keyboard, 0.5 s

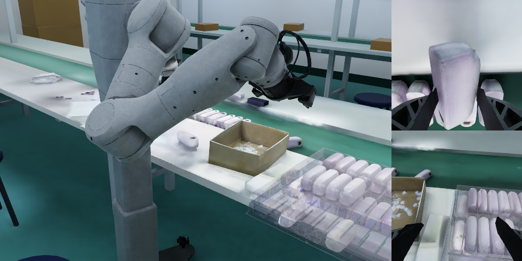R 234 269 882, 49 60 63, 79 -1 -61, 82. L -58 487 1562, 30 92 26, -69 2 72, 43. Camera 557, 0 36 93, 100 0 0

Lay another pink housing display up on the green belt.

L> a2 r1 w56 k16 l17 x15
